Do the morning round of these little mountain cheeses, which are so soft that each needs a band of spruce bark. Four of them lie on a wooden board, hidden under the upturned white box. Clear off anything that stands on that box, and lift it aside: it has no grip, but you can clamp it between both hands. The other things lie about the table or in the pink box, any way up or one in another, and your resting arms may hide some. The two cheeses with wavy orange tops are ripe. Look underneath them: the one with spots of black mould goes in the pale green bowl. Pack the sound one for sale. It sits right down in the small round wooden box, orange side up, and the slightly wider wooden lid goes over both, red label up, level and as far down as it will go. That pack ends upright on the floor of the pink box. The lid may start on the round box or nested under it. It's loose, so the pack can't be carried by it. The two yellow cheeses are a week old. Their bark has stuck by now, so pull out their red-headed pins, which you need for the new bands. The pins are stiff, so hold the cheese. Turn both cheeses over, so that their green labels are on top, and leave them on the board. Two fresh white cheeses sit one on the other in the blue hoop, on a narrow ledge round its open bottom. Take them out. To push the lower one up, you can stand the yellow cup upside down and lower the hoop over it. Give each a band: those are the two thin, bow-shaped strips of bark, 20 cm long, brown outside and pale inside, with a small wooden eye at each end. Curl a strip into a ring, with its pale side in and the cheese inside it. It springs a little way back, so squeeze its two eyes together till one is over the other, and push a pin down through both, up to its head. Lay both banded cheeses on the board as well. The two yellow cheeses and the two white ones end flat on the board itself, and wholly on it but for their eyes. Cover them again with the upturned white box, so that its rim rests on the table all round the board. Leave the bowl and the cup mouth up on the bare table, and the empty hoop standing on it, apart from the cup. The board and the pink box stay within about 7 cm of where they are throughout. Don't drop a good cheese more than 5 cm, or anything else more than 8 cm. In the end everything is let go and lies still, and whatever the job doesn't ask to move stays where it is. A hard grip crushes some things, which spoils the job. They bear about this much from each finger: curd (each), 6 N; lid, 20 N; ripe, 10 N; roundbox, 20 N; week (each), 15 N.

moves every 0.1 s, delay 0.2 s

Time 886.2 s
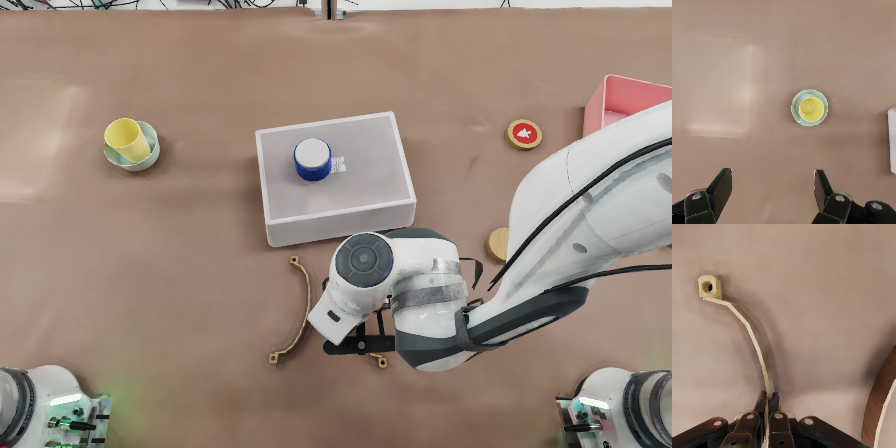C568 R505715286500600499400500492003e587566279 L359596376499600502600500503067e362547259

hold
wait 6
R501499500500500500520
R501499500500500500520
R501499500500500500520
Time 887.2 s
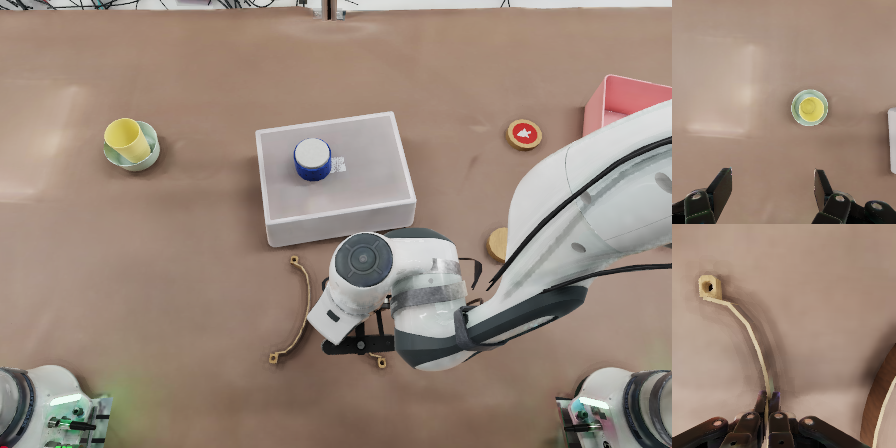C568 R505715286500600499400500492002e587566279 L359596376499600502600500503067e362547259

R501499500500500500509
hold
hold
hold
